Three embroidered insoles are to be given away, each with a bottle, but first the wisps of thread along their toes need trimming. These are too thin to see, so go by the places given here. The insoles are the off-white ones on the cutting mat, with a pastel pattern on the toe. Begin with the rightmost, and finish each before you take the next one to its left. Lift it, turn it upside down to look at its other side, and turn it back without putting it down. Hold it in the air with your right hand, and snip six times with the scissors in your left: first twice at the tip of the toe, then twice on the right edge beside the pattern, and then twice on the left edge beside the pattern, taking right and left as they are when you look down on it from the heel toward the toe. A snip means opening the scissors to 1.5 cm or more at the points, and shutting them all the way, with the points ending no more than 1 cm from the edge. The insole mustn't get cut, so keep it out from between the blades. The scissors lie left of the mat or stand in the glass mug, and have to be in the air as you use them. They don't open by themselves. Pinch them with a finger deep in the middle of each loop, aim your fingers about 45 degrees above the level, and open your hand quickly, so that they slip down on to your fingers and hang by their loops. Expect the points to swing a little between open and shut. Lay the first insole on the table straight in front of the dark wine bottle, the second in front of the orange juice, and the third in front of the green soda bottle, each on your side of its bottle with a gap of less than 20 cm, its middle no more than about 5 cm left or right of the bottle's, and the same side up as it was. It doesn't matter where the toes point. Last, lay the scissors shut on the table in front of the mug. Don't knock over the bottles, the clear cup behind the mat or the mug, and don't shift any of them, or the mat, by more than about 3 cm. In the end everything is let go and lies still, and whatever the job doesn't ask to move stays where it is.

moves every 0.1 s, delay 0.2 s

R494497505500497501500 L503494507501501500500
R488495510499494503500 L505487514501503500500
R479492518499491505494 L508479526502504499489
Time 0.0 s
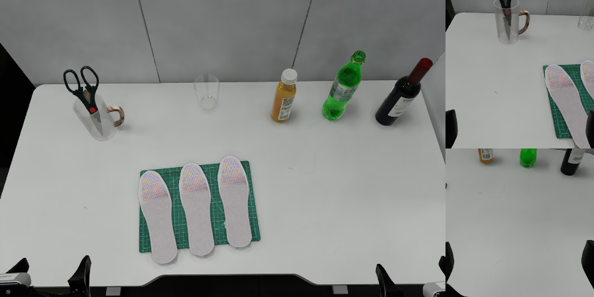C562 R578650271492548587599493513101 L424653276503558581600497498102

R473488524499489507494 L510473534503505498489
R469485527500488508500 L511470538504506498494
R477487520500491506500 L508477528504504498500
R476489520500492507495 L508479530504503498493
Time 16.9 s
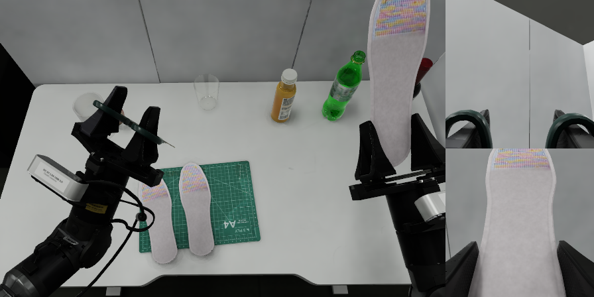C562 R553592307481464591598498520060 L470589315548441565581502442049

R473527515506497489490 L500500500500500500472
R473530512504494490490 L500500500500500500482
R473532510502492491490 L500500500500501500482
R471537511501491490490 L500500500500501500482
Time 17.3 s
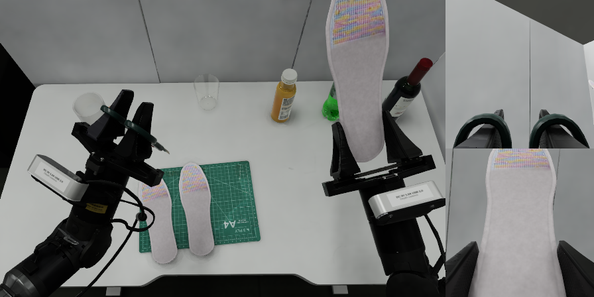C562 R545598311474461588596485522060 L470589315548441565581502442027

R472541509499489490490
R474543507497488491490
R475545505495488492490
R483533503496492494490
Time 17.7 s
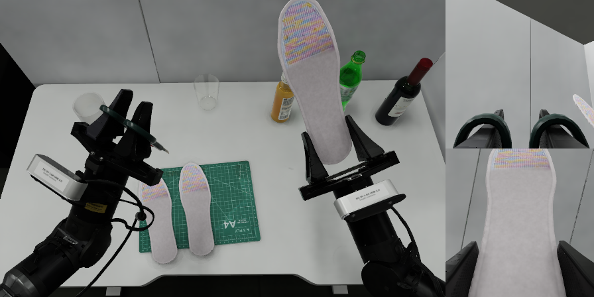C562 R535611315458465584590473534060 L470589315548441565581502442026

R486533502494492495490 L500500500500500500524
R486537501493491495490 L500500500500500500524
R484545500491489494490 L500500500500500500519
R484549497489488494490
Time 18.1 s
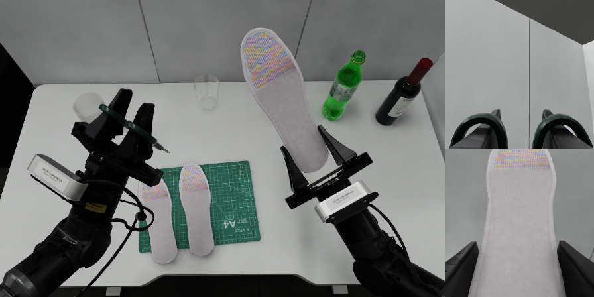C562 R529621316448472580584470545060 L470589315548441565581502441046

R486549495488488495490
R488545495488490496490
R490546493487490496490
R491547491485490496490
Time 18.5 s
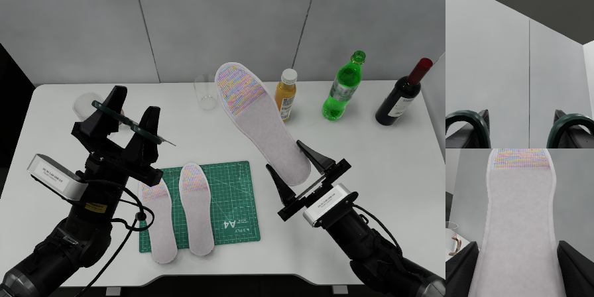C562 R524635315436485575575471559060 L470589315548441565581502441050

R493542490486491497490
R494543488485491497490 L500500500500500500460
R496544486484491497490 L500500500500500500460
R497539487485492498490 L500500500500500500472
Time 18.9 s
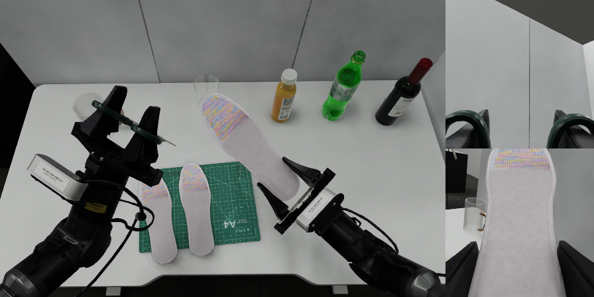C562 R521646313428497570568476569060 L470589315548441565581502441043

R498539484484492498490 L500500500500500500482
R498537482484493498490 L500500500500500500482
R499533483485494498490 L500499500500500500482
R495522483488496499490
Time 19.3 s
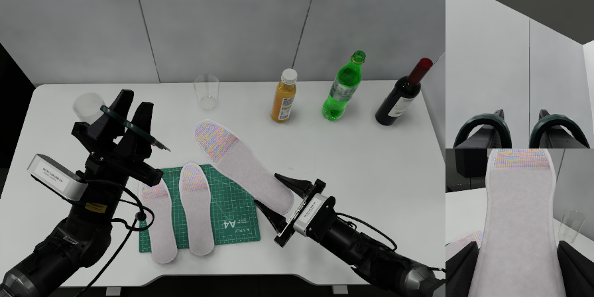C562 R520658309422509562561486578060 L470589315548441565581502441026

R492514483491498499490
R491510484493499499490
R493508487494500499490
R497505492495501499490
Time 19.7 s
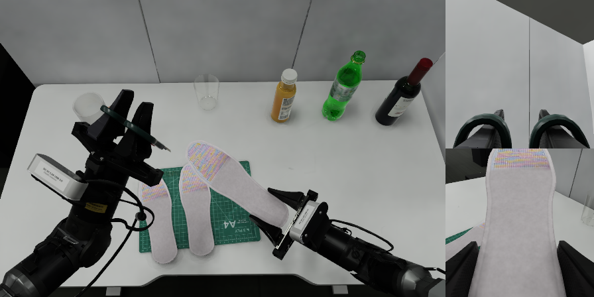C562 R516663303418517555555495583060 L470589315549442565581502441026

R498503493497501500490
R498501494
R497499494
R498500495
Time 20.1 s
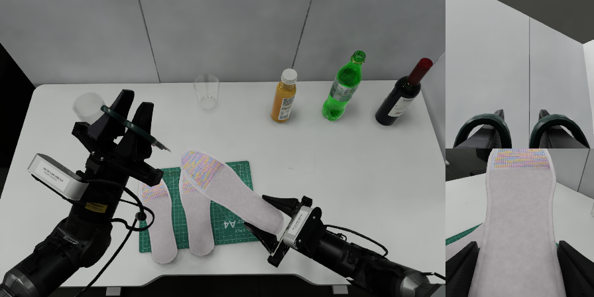C562 R514664300418518554555497584060 L470589315549442565581502441026

R498500495
R499500496
R500501498
hold
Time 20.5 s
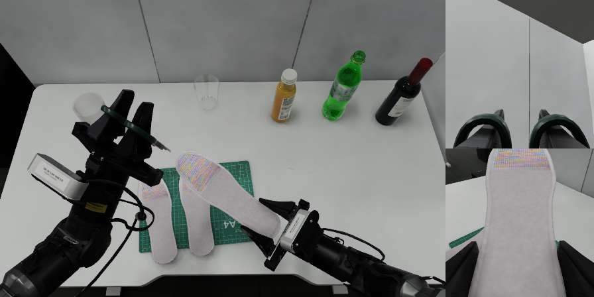C562 R512663299418519554555498584060 L470589315549442565581502441026

R502501501
R502501500
R502501500
hold
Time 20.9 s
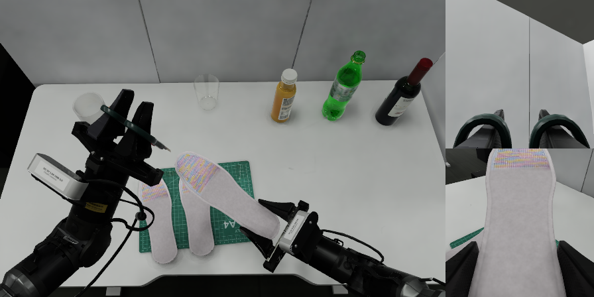C562 R512663298418519555555498583060 L470589315549442565581502441026

hold
hold
hold
hold
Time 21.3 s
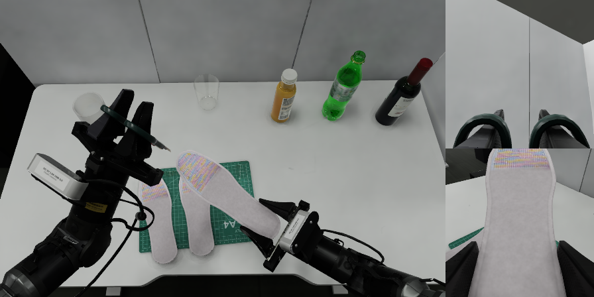C562 R513663299419519555556498583060 L470589315549442565581502441026

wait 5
R499493498 L500500500500500500525
R498487496 L500500499500500500525
R497483496 L500500500500500500519
R497486499
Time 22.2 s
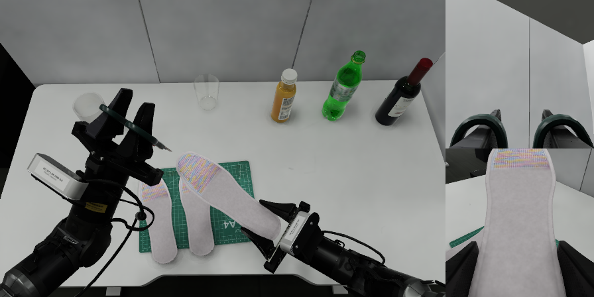C562 R513662298419519555555497583060 L470589315549442565581502441039

R497487500
R497488500
R497487500
R497487500
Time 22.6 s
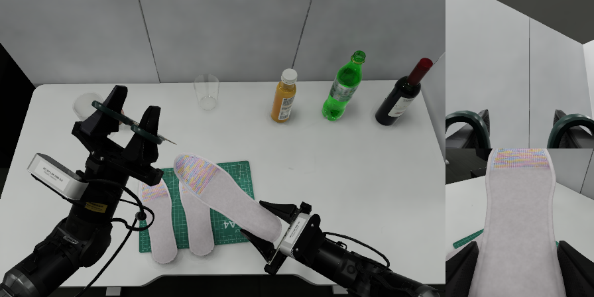C562 R512659296419520555555496583060 L470589315549442565581502441049

R497487500
R497487500
R497489500
R498492501
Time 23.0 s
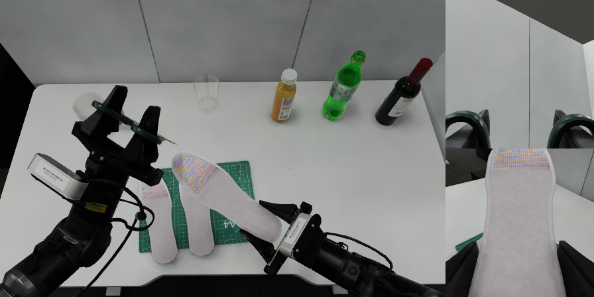C562 R512656295419520555555496583060 L470589315549442565581502441049

R498494502
R498494502
R498494502
R498494502
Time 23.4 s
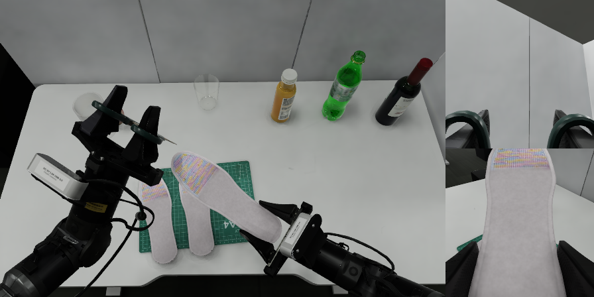C562 R512655295419520555555497583060 L470589315549442565581502441049

R498495502
R499497501
hold
hold
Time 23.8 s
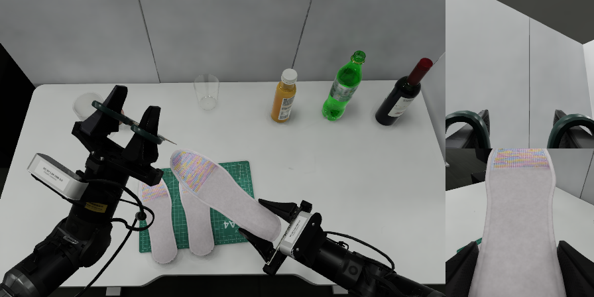C562 R511654296419519555556497583060 L470589315549442565581502441049

hold
R501499500
R501498500
R501498500
hold
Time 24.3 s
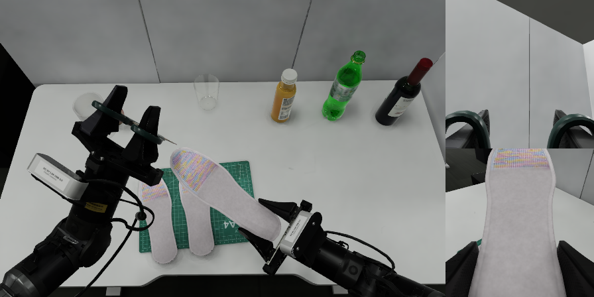C562 R511654296419519555556498583060 L470589315549442565581502441049

hold
hold
hold
hold
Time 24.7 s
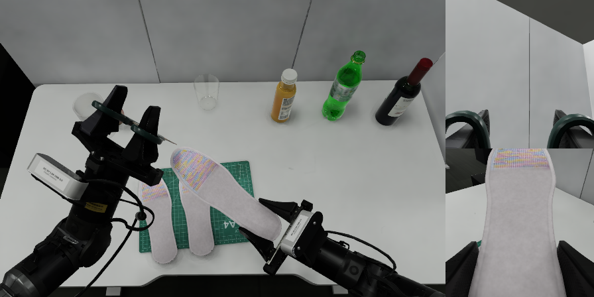C562 R511653296419519555556498583060 L470589315549442565581502441049

hold
hold
hold
L500500500500500500460
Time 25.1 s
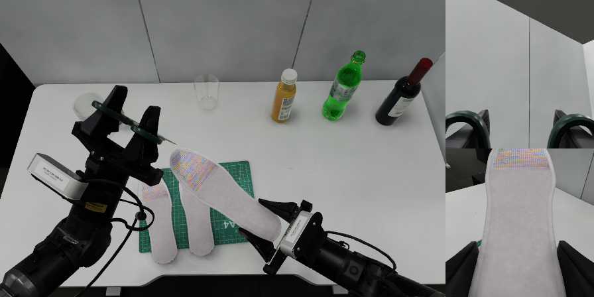C562 R511653295419519555555498583060 L470589315549442565581502441049

L500500500500500500460
L500500499500500500472
L500500499501500500482
L500500500501500500482
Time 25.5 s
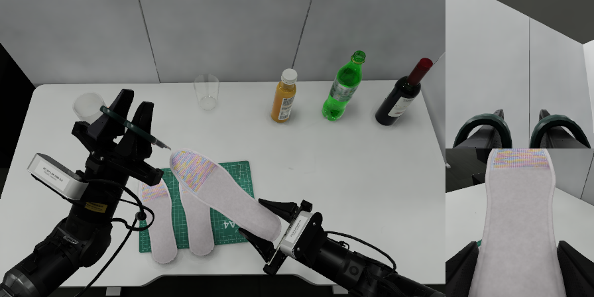C562 R511653295419519555555498583060 L470589315549442565581502441026

L500500500500500500482
L500500500500500500525
L500501500500500500525
L500501500500500500519
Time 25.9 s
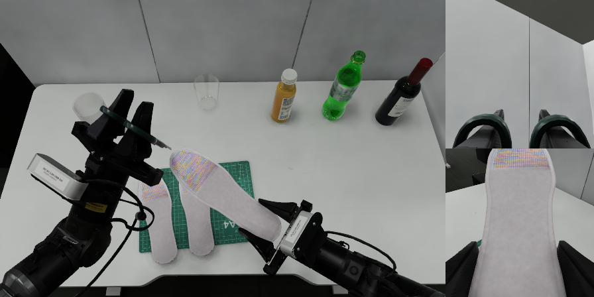C562 R511653295419519555555498583060 L470589315549442565581502441029

hold
hold
hold
hold
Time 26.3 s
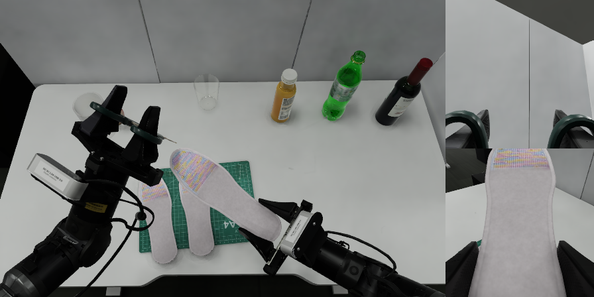C562 R511653295419519555556498583060 L470588315549441565581502441049

L500501500500500500460
L500501500500500500460
L500501500500500500471
L500501500500500500482
L500501501500500500482
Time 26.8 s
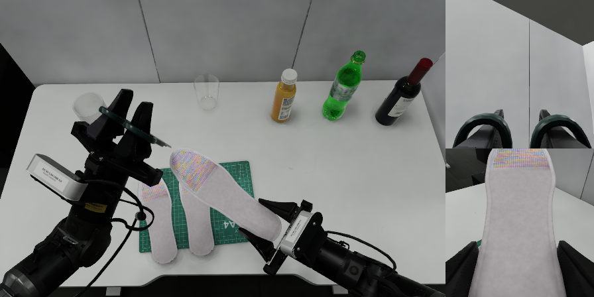C562 R511653295419519555556498583060 L470588315548441565581502441027

L500501501499500500482
hold
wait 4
R501498502 L501501500500500500525
R502497505 L500501500500500500525
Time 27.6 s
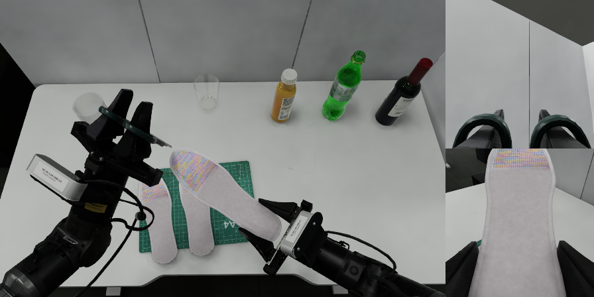C562 R511653295419519555556498583060 L470588315548441565581502441026

R502496505 L500500500500500500518
R501497503
hold
hold
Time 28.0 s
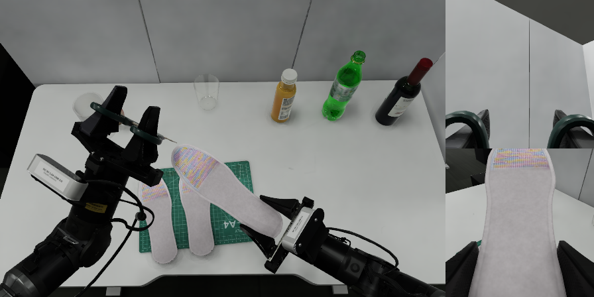C562 R512652297419519555556498583060 L470589315549441565581502441049

hold
hold
hold
hold
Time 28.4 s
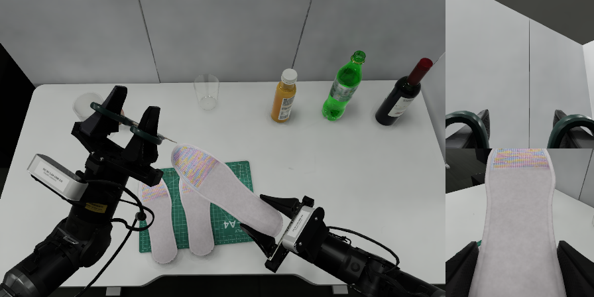C562 R512652297419519555556498583060 L470589315549441565581502441049

hold
L500500500500500500460
L500500500500499500460
L500500500500500500472
L500500500500500500482
L500500500500500500482
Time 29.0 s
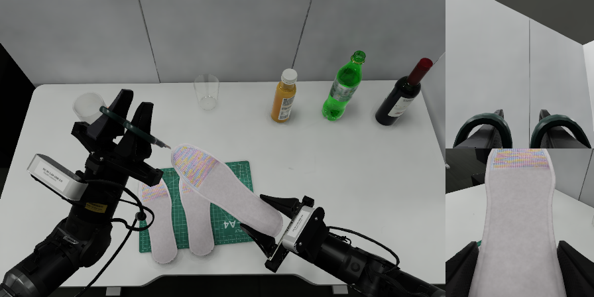C562 R512652297419519555556498583060 L470589315548441565581502442027

L500500500500500500482
L500500500500500500524
L500500500500500500525
L500500500500500500519
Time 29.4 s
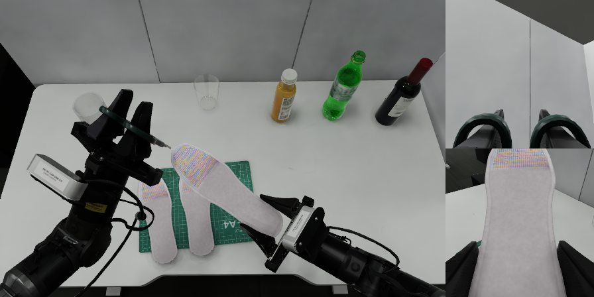C562 R512652297419519555556498583060 L470589315548441565581502442031

hold
hold
hold
hold
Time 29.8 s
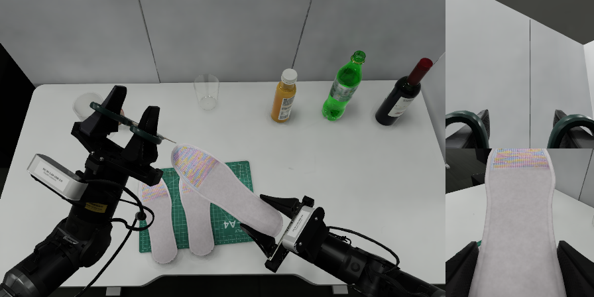C562 R512652297419519555556498583060 L470589315548441565581502442049

L500500500500500500460
L500500500500500500460
L500500500500500500472
L500500500500500500482
L500500500500500500482
